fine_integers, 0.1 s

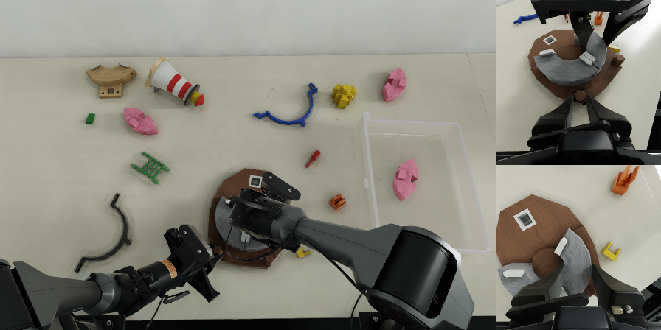R 215 -55 53, 12 -17 -98, -62 -78 6, 45. L 169 62 36, 42 -56 -72, -80 -59 0, 22. Camera 9 -10 834, 42 -1 -91, -1 -100 0
21542,-5514,5299,28409,-9743,2585,4511,16863,6240,3576,23517,-11881,9559,2181

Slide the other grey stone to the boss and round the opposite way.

21808,-4482,5001,28167,-11696,2408,3412,16706,5947,3639,23386,-11910,9676,1028
